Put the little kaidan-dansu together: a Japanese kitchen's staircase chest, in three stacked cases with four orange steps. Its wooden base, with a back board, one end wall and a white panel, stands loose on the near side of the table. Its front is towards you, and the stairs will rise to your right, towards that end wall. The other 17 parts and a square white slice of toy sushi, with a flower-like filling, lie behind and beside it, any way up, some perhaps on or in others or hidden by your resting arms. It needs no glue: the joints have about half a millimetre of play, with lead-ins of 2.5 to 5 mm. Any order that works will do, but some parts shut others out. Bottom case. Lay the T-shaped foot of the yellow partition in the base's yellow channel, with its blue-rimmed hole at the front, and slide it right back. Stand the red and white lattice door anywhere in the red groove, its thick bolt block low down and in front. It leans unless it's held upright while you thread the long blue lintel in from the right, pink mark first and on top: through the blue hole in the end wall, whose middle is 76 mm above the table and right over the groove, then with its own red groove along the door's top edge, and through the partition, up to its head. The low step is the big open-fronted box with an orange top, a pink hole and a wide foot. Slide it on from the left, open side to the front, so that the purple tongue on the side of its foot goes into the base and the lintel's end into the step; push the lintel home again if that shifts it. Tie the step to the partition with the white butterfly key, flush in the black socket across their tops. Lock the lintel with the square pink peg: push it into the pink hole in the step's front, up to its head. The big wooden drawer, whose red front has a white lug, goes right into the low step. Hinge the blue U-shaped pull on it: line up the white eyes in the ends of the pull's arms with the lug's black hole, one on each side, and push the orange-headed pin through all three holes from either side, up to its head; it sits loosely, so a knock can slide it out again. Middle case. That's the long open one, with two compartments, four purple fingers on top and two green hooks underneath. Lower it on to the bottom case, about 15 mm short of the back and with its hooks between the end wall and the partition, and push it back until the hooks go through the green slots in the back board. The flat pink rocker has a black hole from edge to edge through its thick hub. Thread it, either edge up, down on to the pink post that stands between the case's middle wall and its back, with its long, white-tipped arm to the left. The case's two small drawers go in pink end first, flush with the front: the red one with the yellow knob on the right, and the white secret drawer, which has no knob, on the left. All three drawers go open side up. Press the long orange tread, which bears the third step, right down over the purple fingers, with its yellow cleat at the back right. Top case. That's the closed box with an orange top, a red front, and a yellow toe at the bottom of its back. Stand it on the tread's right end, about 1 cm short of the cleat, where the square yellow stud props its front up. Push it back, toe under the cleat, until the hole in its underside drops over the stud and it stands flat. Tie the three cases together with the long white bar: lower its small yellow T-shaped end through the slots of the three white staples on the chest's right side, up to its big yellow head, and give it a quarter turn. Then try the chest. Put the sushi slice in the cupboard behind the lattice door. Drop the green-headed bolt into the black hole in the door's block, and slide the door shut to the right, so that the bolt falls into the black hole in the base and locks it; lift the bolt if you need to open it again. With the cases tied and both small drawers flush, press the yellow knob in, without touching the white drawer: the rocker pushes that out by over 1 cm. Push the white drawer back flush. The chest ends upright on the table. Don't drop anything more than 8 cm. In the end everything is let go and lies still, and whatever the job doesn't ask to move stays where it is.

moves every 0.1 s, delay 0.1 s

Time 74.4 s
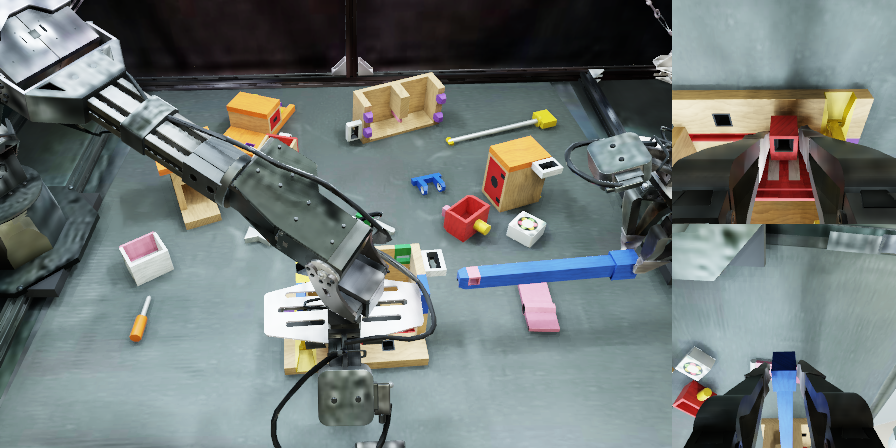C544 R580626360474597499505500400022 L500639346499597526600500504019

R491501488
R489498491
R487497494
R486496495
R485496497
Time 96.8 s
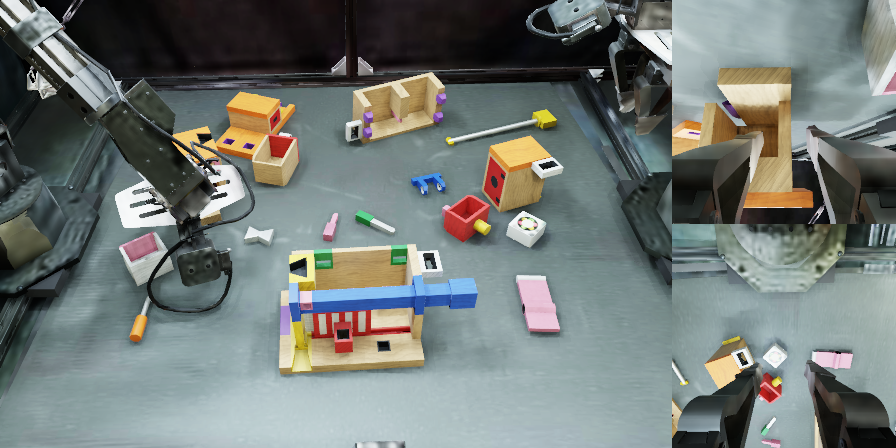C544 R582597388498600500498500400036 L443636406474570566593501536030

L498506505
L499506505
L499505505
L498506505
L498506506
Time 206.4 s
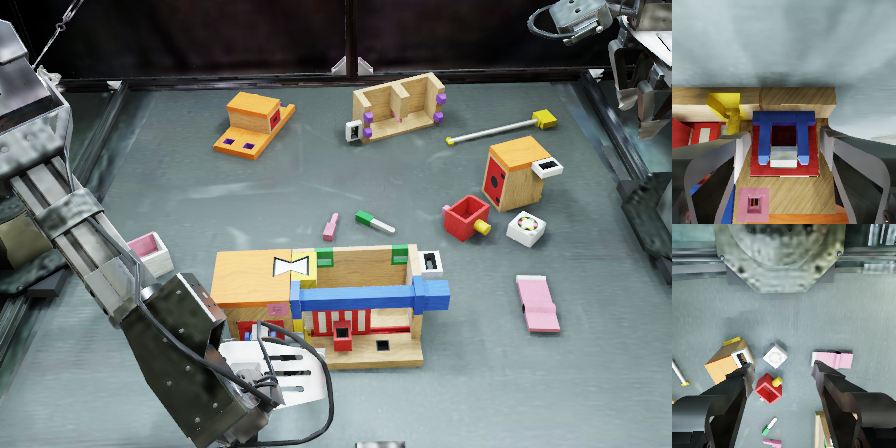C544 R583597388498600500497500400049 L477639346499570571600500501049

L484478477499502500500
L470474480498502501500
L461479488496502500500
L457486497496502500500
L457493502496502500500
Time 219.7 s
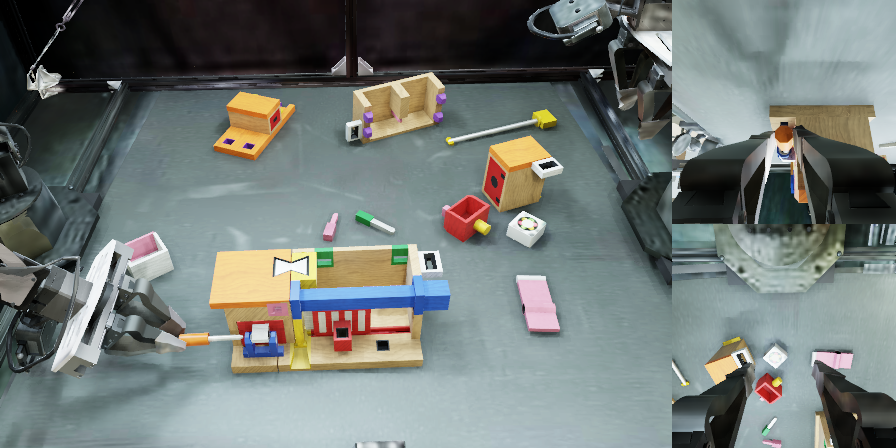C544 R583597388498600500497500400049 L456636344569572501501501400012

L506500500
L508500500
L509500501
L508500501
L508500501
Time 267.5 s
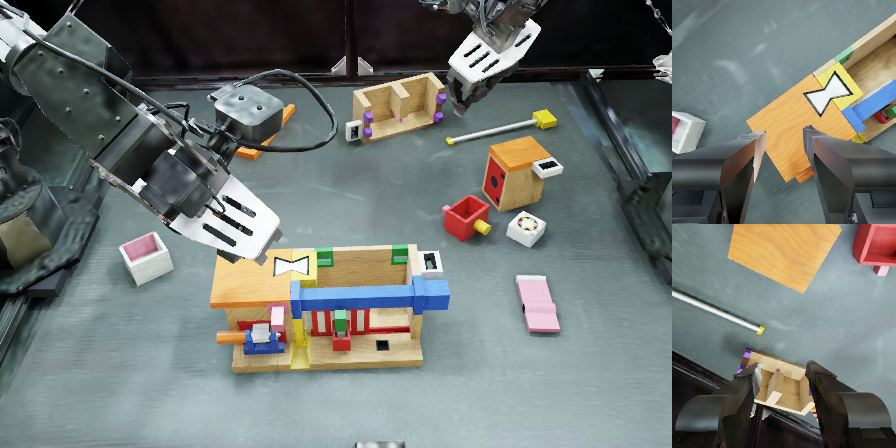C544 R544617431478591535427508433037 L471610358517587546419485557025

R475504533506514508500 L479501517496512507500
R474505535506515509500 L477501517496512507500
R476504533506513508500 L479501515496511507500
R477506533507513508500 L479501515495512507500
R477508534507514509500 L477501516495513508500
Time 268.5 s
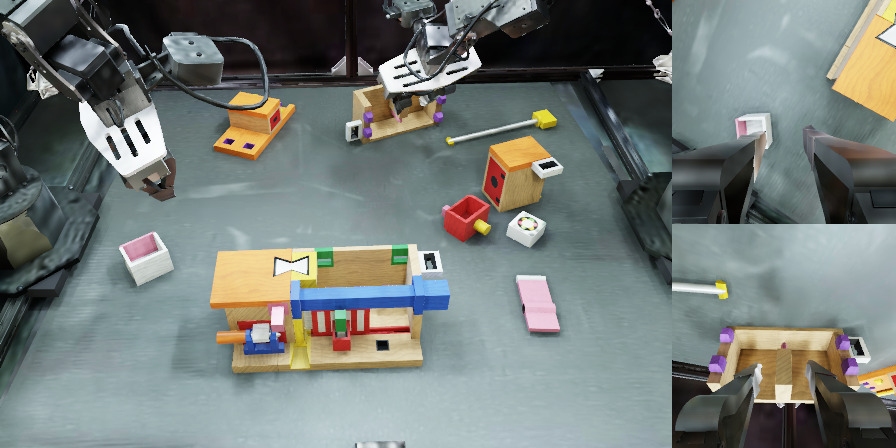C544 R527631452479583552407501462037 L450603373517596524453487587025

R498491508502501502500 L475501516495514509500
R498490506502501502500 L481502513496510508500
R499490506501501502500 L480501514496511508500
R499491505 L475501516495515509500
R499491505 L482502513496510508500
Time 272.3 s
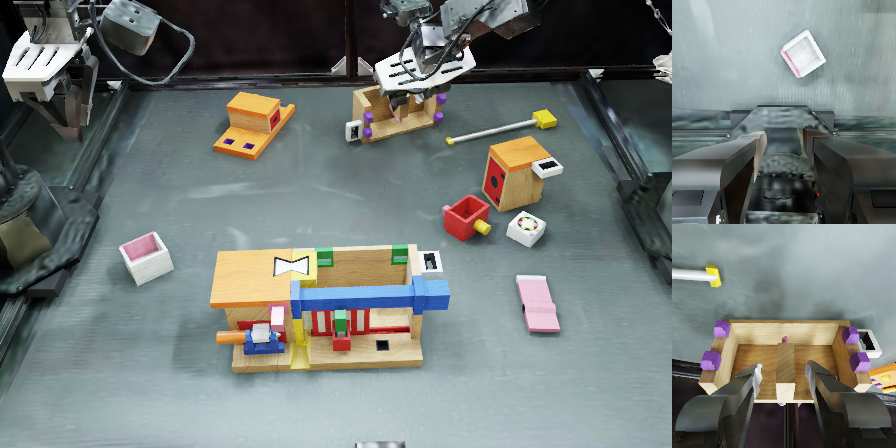C544 R526632456478582554407500463037 L425597390501600500502500600025

R498508505
R498507506
R498508506
R498507505
R498508505
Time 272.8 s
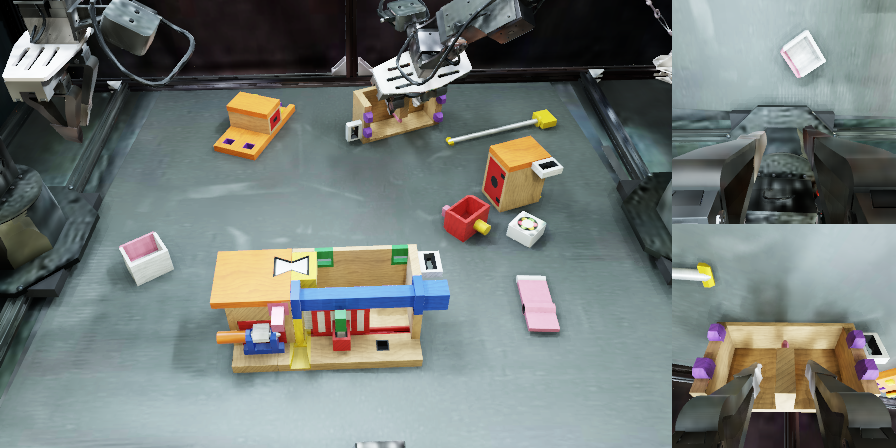C544 R525634458478582554407500463037 L425597390501600500502500600025

R497508505501501501500
R498507505
R498504503
R499503502
R500502502
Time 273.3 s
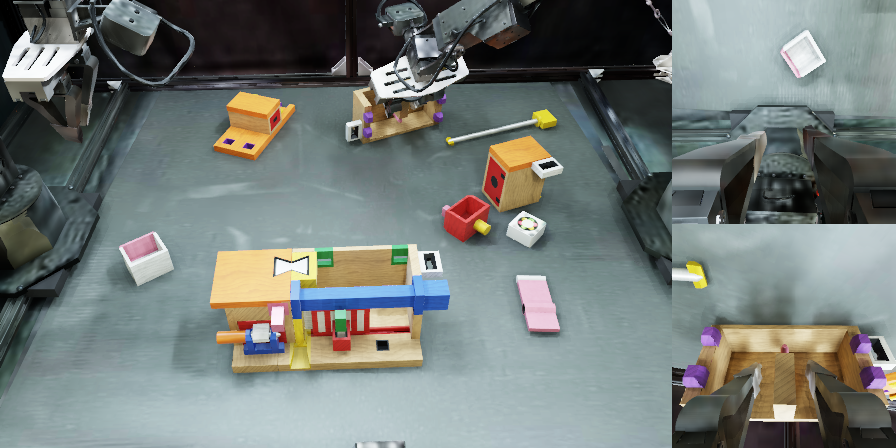C544 R524636459478581555407500463037 L425597390501600500502500600025

R500502501
hold
R500501501499500500463
R499500500500500500463
R500500501500500500477
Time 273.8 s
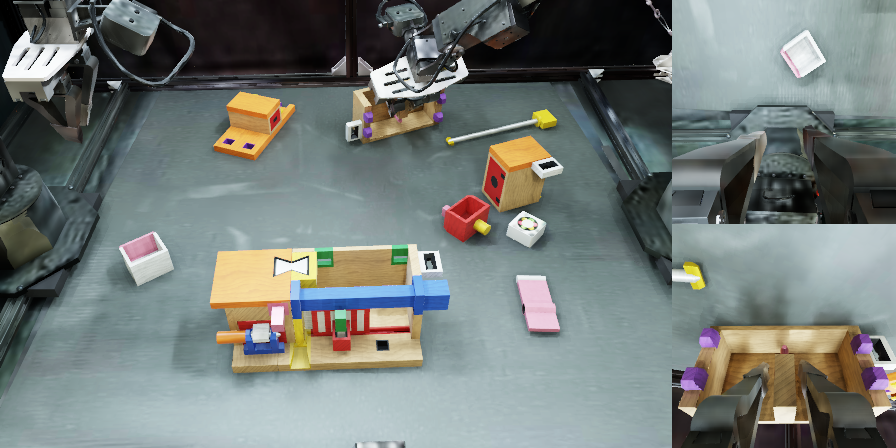C544 R524637460478581554407499464020 L425597390501600500502500600025

R501500500500500500485
R500500500500500500485
R501501500500500500485
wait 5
R499497497500499500490
R497494494
R497483493500497499490
R497471492501496498490
R494466486503491494490
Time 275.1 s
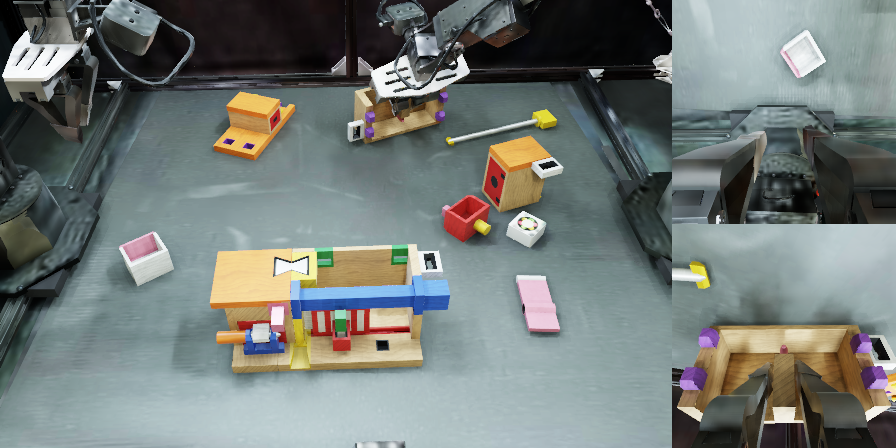C544 R525636459479582554407501463016 L425597390501600500502500600025

R490466478504487490490
R489474472504485486490
R489480471504486485490
R489483469505485485490
R489482468505484485490
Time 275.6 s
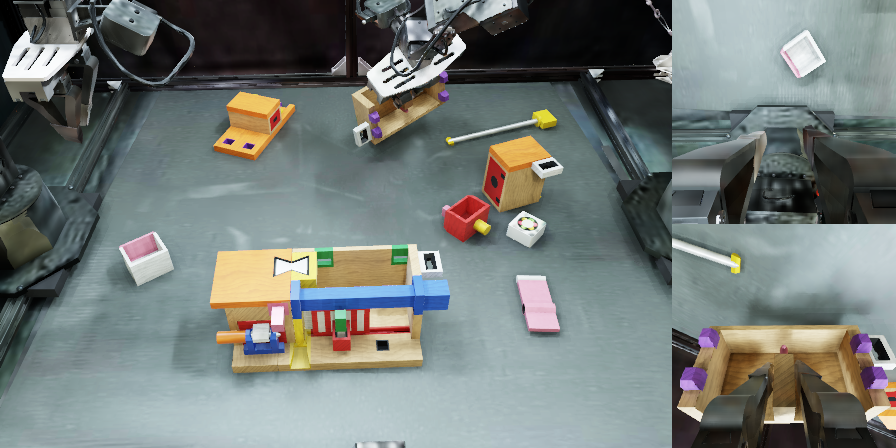C544 R524627451486583555418521447016 L425597390501600500502500600025

R488482466505483485490
R487481465505483485490
R487482464505483485490
R488484464505484484490
R489486464505484484490
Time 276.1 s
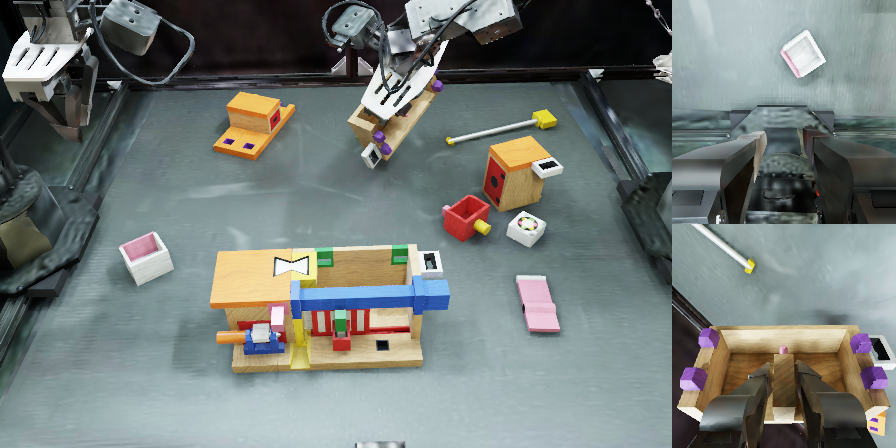C544 R521622438493581558440543432016 L425597390501600500502500600025

R489486465505484484490
R489486465504483484490
R489486465504483484490
R490486464505483484490
R490487463505484484490
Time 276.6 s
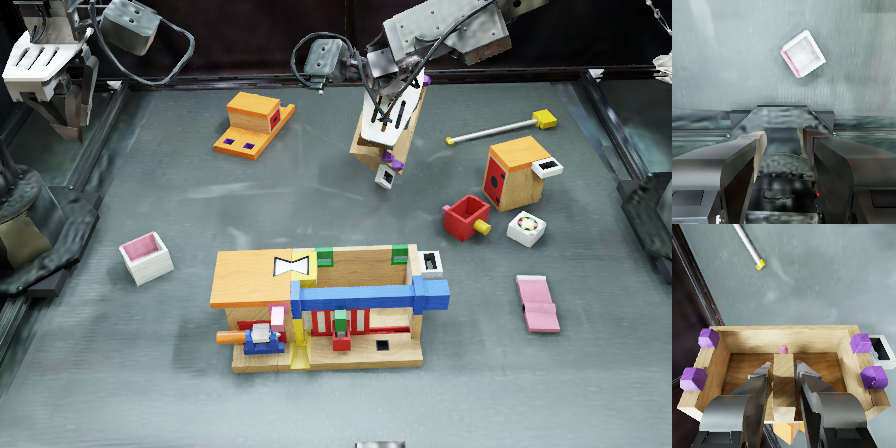C544 R518617424500578562472559425016 L425597390501600500502500600025

R490487463505484484490
R490487464505483484490
R490487464505483484490
R490487464505483484490
R491486463505484484490
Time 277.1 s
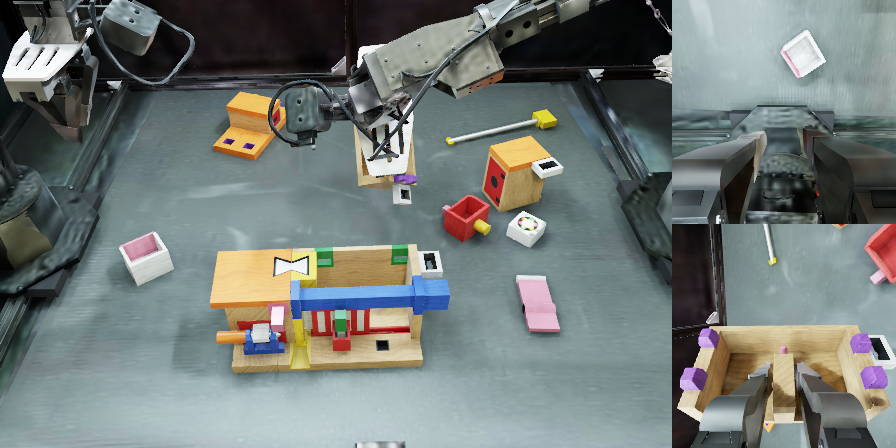C544 R515614410504574568507567426016 L425597390501600500502500600025

R491486464505484484490
R492486463505484484490
R492486463505484485490
R492487463504483485490
R492487462504483484490
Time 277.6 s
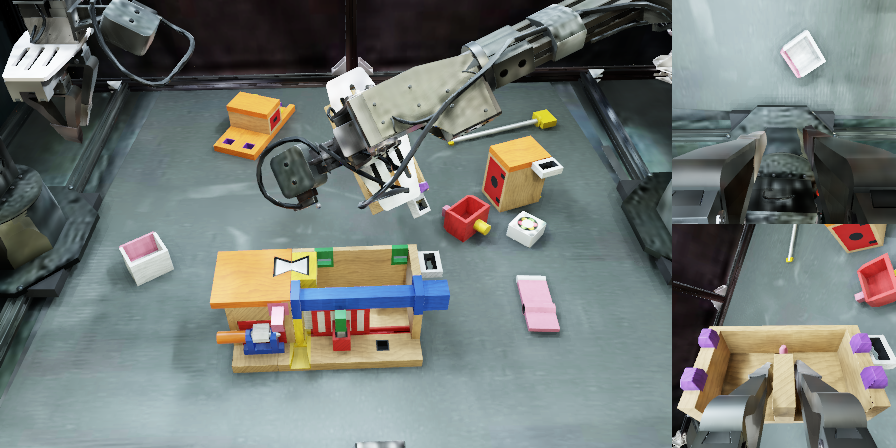C544 R512610396506568574541566437016 L425597390501600500502500600025

R493486463505483484490
R493486463505484485490
R493486462505484485490
R493487462505484484490
R494487462505483484490
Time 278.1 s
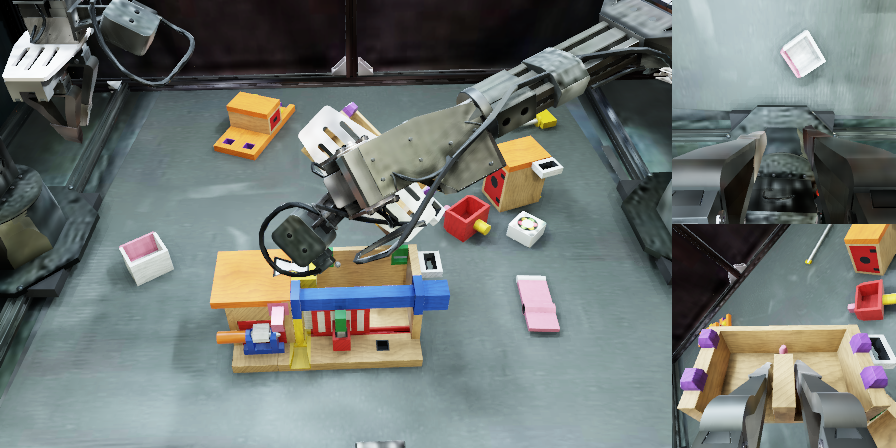C544 R509607382504561579571554455016 L425597390501600500502500600025

R494487462504483485490
R494487462504484485490
R495487462504484485490
R495488463505484485490
R495488464504484486490
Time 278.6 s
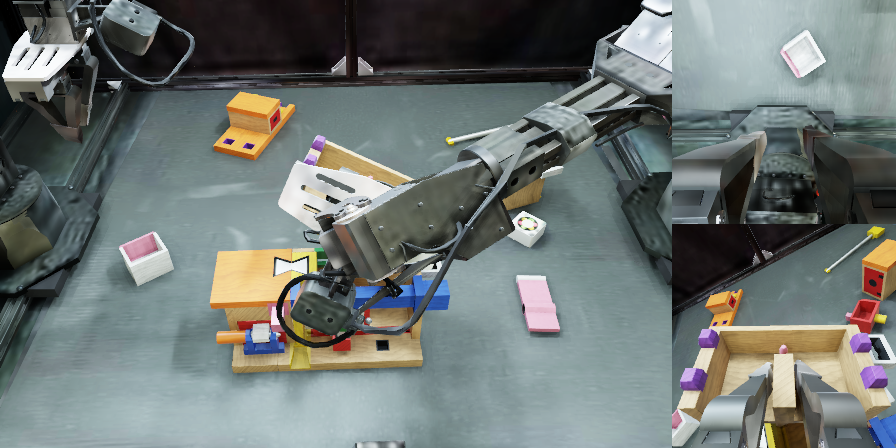C544 R506605369500556583590537475016 L425597390501600500502500600025

R498491473503489491490
R499493477502491493490
R498496479502491492490
R499497479502491492490
R500496481502492494490
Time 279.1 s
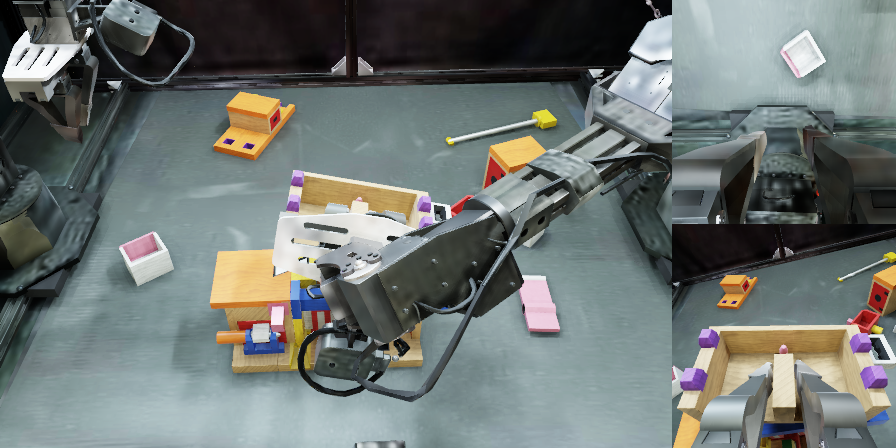C544 R504604358495552585598519494016 L425597390501600500502500600025

R501498486501495497490
R502499490500497499490
R503500492500498499490
R503502493
R503504492500497499490
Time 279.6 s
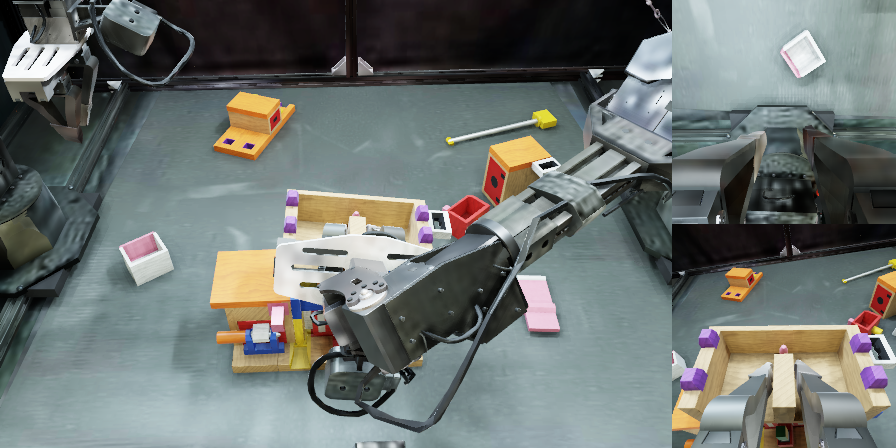C544 R504606355493551586599515499016 L425597390501600500502500600025

R503503492500497499490
R504501493
R504498494
R504497495
R504496494
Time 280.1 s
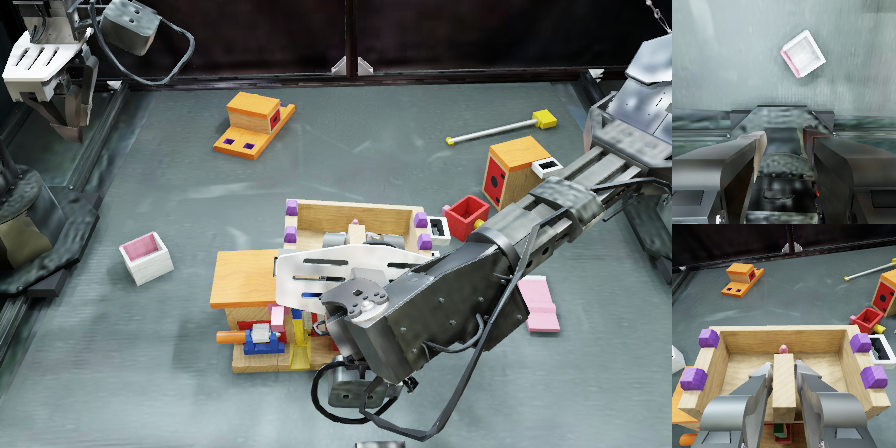C544 R503608355493551586599514500016 L425597390501600500502500600025

R504496494
R503496495
R502496497
R501497500
R500497500
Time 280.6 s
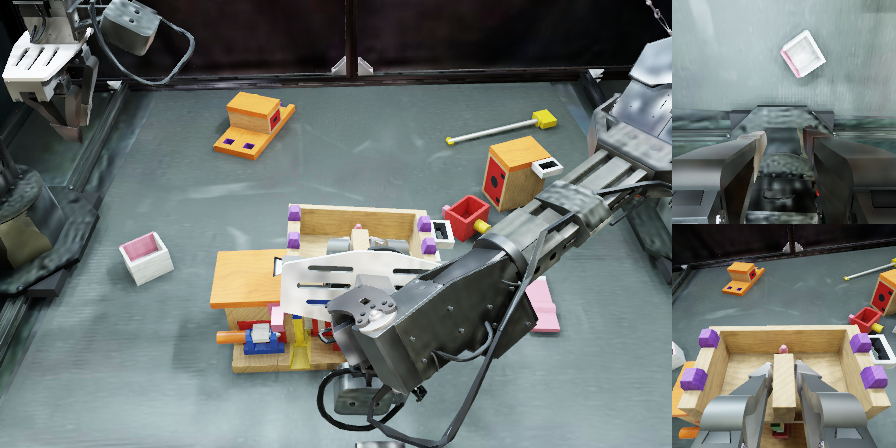C544 R504608353492551586599513501016 L425597390501600500502500600025

R500497500
R500496500
R499496500
R500497500
hold
hold
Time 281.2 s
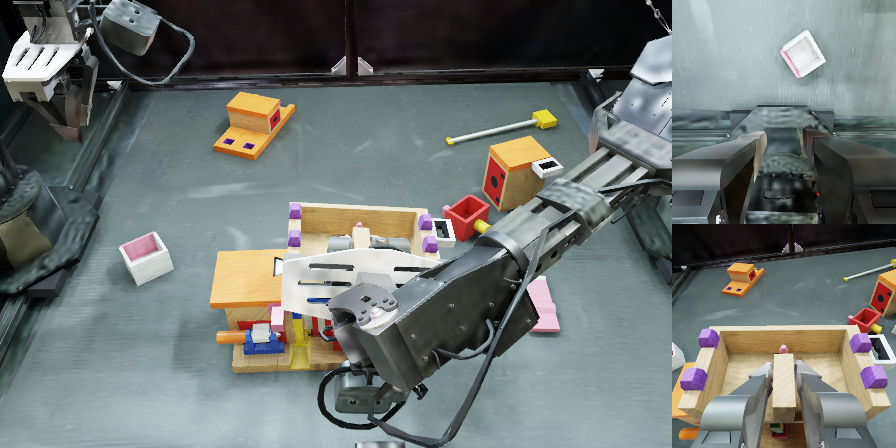C544 R505608353492551586599513501016 L425597390501600500502500600025

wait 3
R500501501501500500490
R499502501502500500490
R500504501
R500508500
R501510500
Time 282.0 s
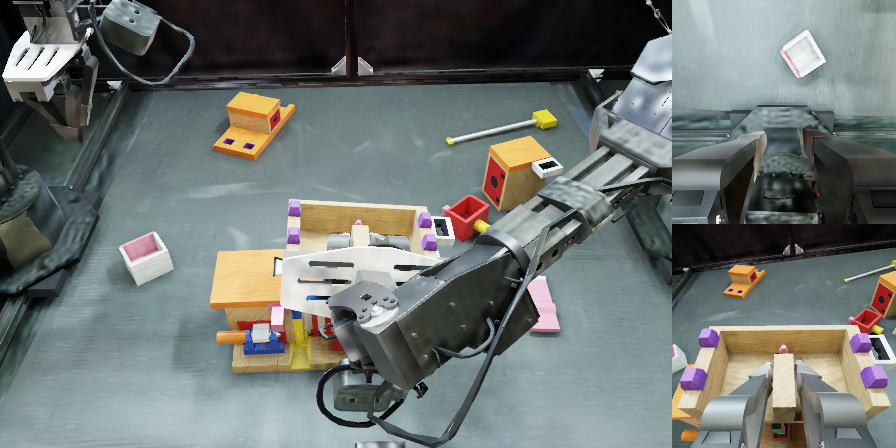C544 R504607354492550586599514501016 L425597390501600500502500600025

R501512500
R502510500500500500490
R503508500
R502507501500501498490
R500507503500501497490
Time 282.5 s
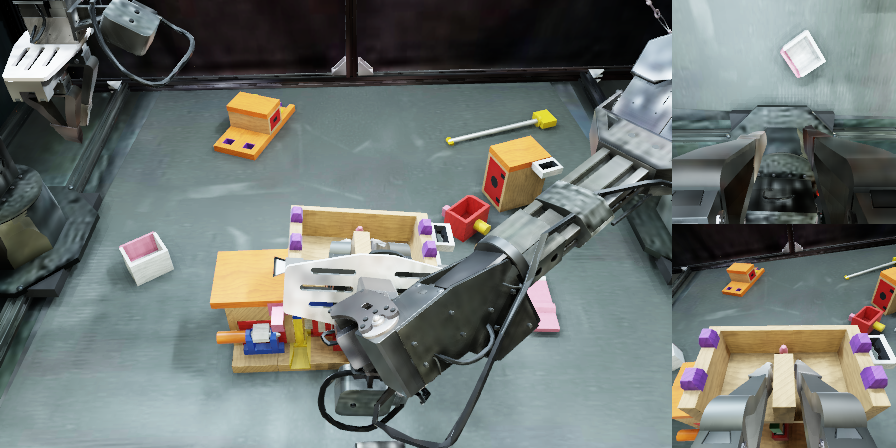C544 R505609354491550586599515501016 L425597390501600500502500600025

R500509504500502495490
R498509504500501495490
R497512504500501494490
R496514504501501492490
R495514505501502492490
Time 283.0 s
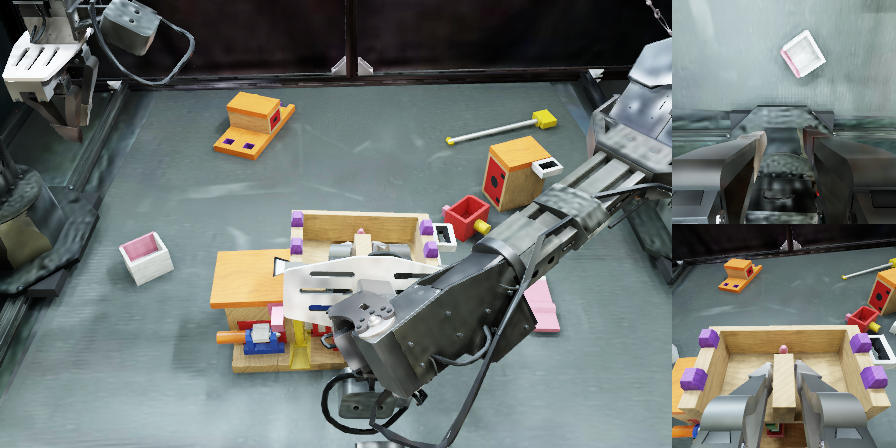C544 R505610353493551586599511501016 L425597390501600500502500600025

R496514505501502494490
R496514505501501496490
R497514505501501496490
R496515504500501498490
R496515504
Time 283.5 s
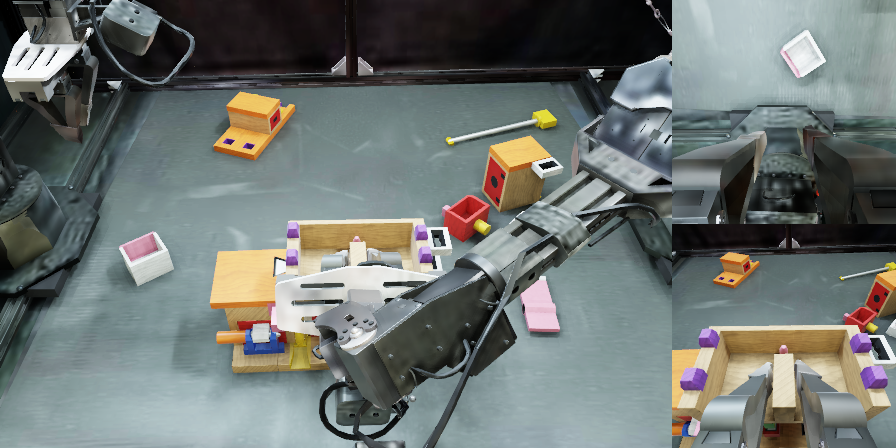C544 R504613353497551586600504501016 L425597390501600500502500600025

R496513504
R496513505
R496513505
R497515503
R498515502501500499490
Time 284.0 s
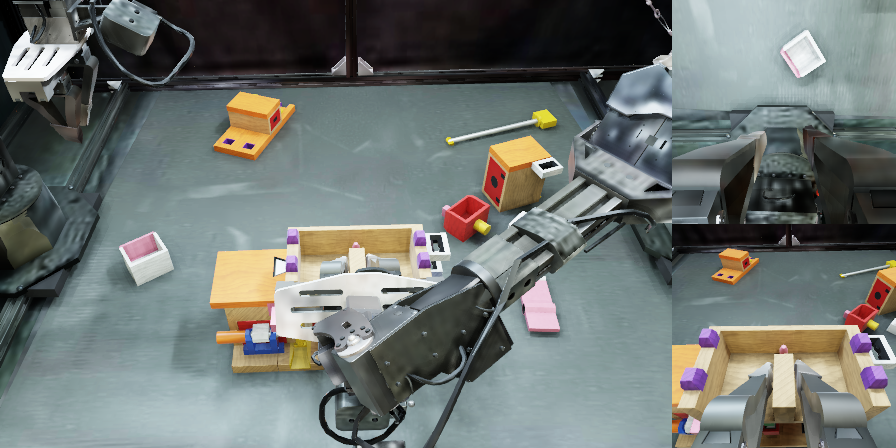C544 R504615353498551586600503501016 L425597390501600500502500600025

R500515501502500498490
R500514501
R499513502
R499512502
R499511502
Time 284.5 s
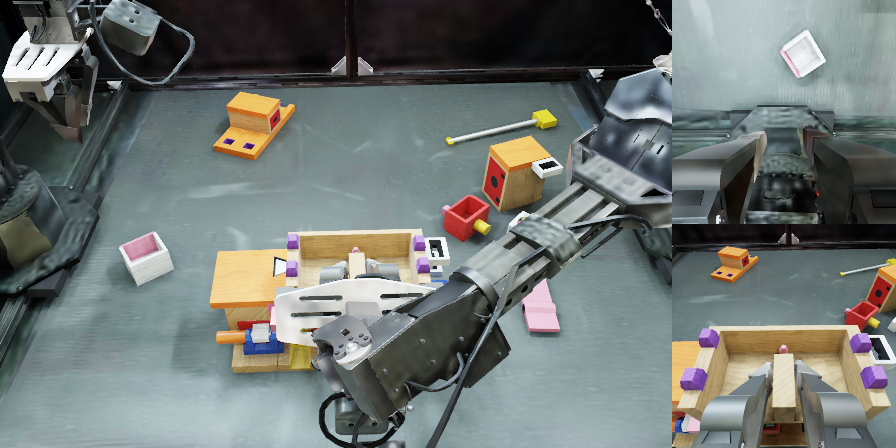C544 R504616353498551586600503501016 L425597390501600500502500600025

R499511502
R499510502
R500500500500500500490
R500500500
hold
